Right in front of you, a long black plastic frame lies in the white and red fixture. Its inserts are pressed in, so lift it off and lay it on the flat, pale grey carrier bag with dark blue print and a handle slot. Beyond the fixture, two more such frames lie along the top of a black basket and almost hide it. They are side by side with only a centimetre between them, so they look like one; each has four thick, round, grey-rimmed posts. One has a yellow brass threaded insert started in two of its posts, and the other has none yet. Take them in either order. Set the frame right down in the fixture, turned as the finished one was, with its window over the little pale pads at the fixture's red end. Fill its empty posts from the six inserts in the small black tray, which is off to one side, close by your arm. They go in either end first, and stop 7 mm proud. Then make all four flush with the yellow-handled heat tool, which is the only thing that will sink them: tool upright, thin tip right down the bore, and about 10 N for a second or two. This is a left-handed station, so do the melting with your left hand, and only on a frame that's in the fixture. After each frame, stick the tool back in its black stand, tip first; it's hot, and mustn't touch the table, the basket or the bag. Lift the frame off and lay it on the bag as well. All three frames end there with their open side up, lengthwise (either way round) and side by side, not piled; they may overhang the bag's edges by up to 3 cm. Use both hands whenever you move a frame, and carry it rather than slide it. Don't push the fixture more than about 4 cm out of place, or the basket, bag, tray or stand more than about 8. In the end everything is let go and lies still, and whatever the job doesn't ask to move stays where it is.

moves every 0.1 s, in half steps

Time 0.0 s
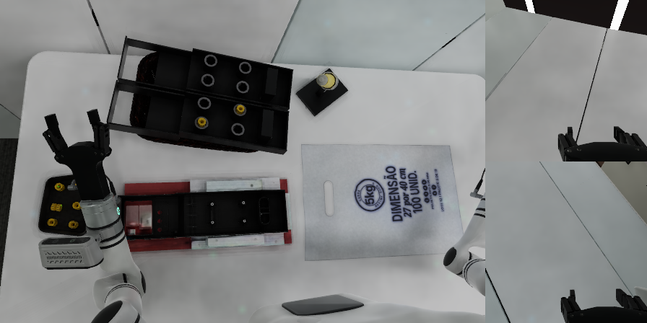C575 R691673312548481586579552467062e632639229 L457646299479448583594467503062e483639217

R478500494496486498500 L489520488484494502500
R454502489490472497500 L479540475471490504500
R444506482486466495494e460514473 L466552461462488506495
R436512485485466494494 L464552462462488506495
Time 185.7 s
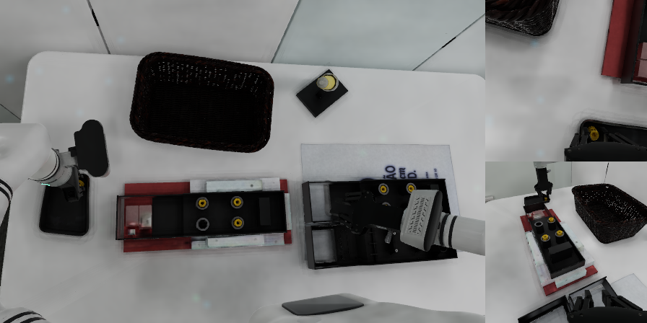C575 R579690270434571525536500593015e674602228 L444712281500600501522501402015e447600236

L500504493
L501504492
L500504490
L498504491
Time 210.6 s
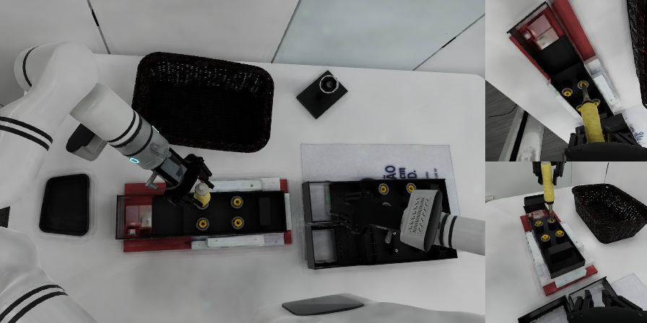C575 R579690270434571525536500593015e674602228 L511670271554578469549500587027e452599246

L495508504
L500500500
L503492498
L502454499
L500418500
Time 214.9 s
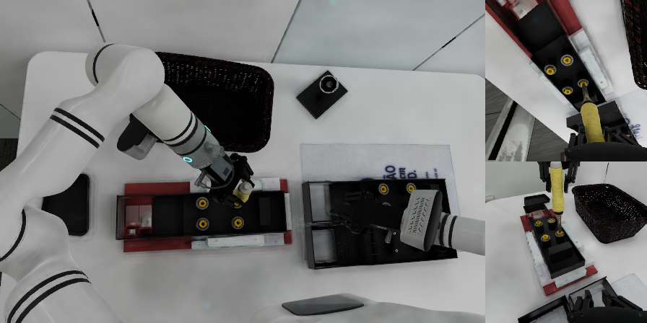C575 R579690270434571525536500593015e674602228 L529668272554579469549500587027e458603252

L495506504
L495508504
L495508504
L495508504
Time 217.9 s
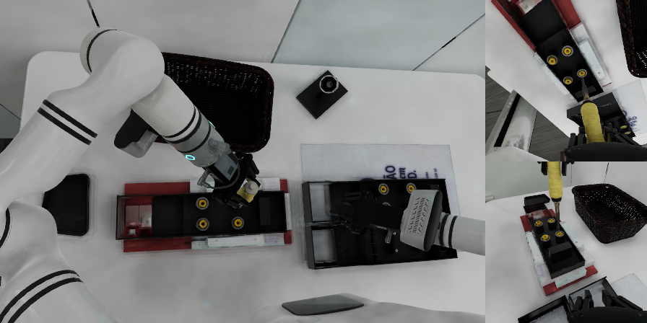C575 R579690270434571525536500593015e674602228 L530659270553579470549500587027e456598252

L497498465
L499496476e488512477
L500496480e491512482
L499500481
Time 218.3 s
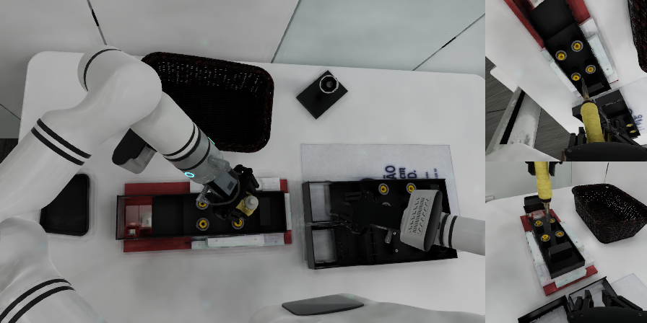C575 R579690270434571525536500593015e674602228 L530658264553579470549500587027e454600248

L499500486502500499490
L498498491
L500498493
L500498493
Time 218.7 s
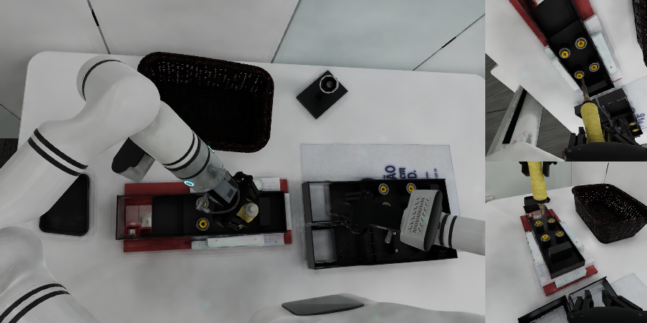C575 R579690270434571525536500593015e674602228 L530658262553579470549500587027e453600247

L498498491
L498498494
hold
hold
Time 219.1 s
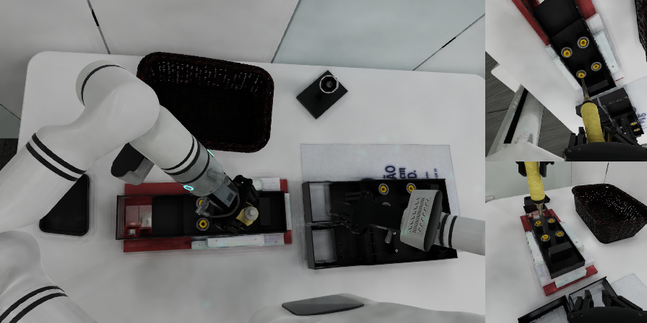C575 R579690270434571525536500593015e674602228 L530658261553579470549500587027e452600246

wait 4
L499504498
L498508497
L498516497
L499520498
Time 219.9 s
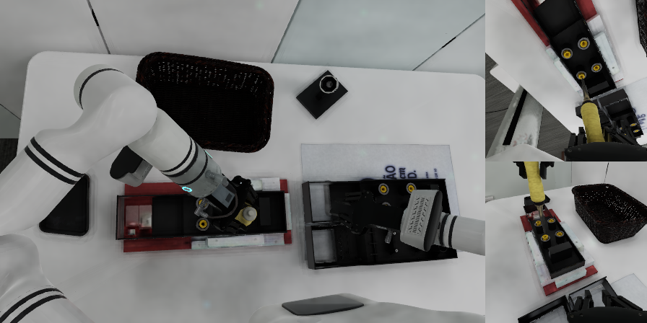C575 R579690270434571525536500593015e674602228 L530660260554579471549499587027e452601245

L499522498
L500522500
L500514500
L500514500
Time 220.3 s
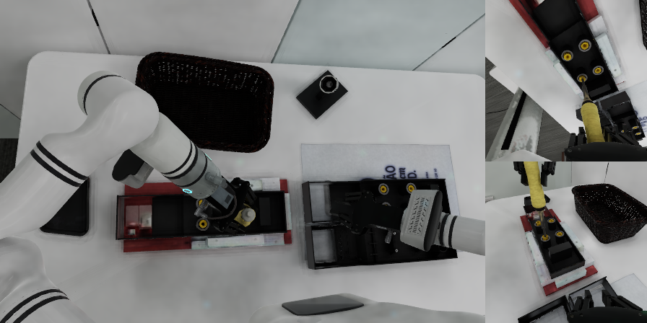C575 R579690270434571525536500593015e674602228 L530663260554579471549499587027e452603244

L500518500
L499514498
L500514500
L500518500
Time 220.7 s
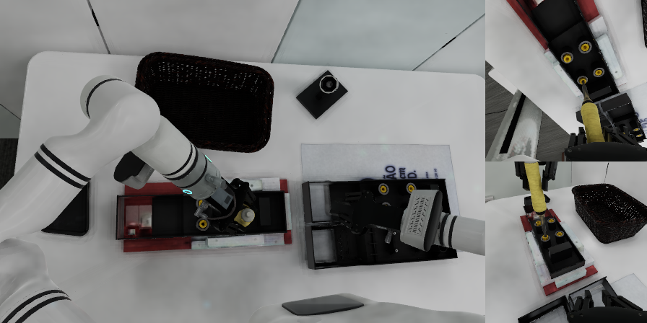C575 R579690270434571525536500593015e674602228 L530666261554579471549499587027e453604244

L499514498
L497508500
L496508501
L496508501
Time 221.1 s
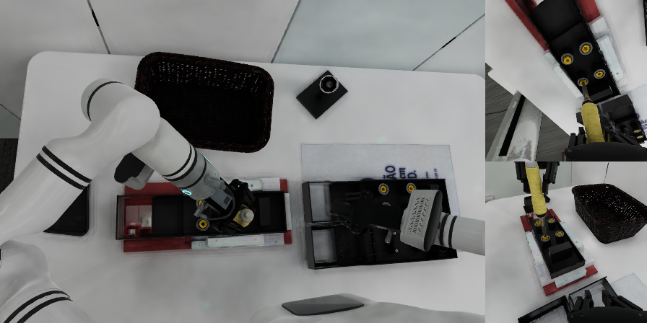C575 R579690270434571525536500593015e674602228 L530667260554579470549499587027e453605243

L496508501
L496508501
L496508501
L497508502
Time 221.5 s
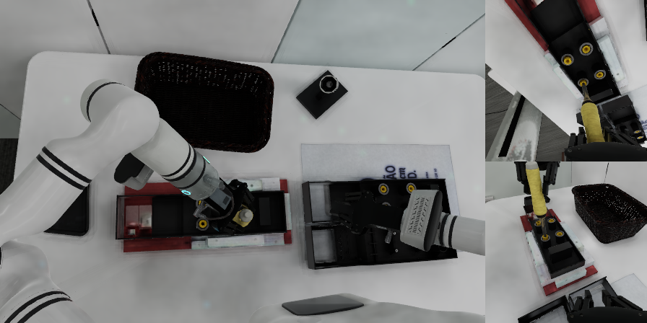C575 R579690270434571525536500593015e674602228 L530668261554579470549499587027e453605243

L497508502
L494508502
L494508502
L494508502
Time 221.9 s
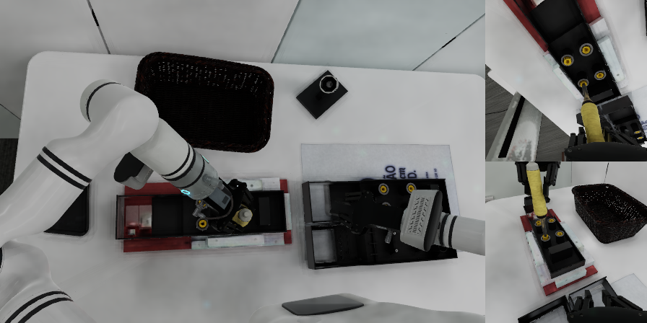C575 R579690270434571525536500593015e674602228 L529668261554579470549499587027e453605243

L494508502
L496508501
L496510501
L496510501
L496510501
L494510502
L494510502
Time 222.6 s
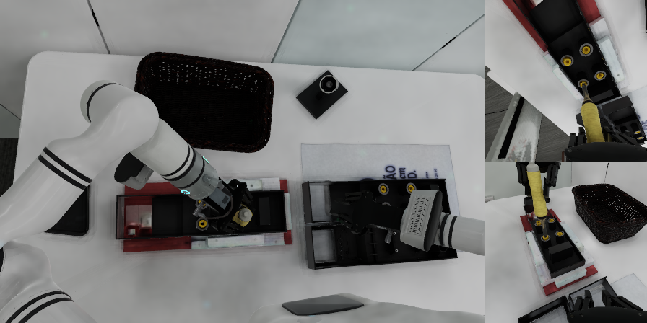C575 R579690270434571525536500593015e674602228 L530669261554578470549499587027e453606243

L496510501
L496510501
L496510501
L496510501
L496510501
L494508502
L494508502
L496508501
L496508501
L496508501
L496506501
L496506501
L496506501
L499496498
